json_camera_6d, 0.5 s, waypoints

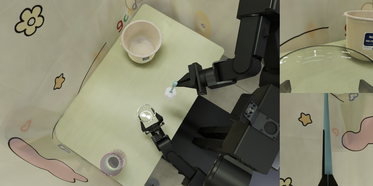R 128 -29 704, -83 21 52, 12 97 -19, 1. L 31 104 1003, -50 -84 21, 87 -49 9, 71. Camera 1167, 0 -19 -98
{"right": {"position": [0.128, -0.029, 0.704], "rotation": [0.544, 0.093, 0.834, 0.123, 0.974, -0.189], "gripper": 0.001}, "left": {"position": [0.031, 0.104, 1.003], "rotation": [-0.029, -0.220, -0.975, 0.866, -0.493, 0.086], "gripper": 0.071}}

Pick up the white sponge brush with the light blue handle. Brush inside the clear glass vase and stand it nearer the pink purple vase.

{"right": {"position": [0.128, -0.029, 0.703], "rotation": [0.547, 0.097, 0.831, 0.117, 0.975, -0.191], "gripper": 0.000}, "left": {"position": [-0.036, 0.142, 0.996], "rotation": [-0.007, -0.204, -0.979, 0.752, -0.646, 0.130], "gripper": 0.030}}
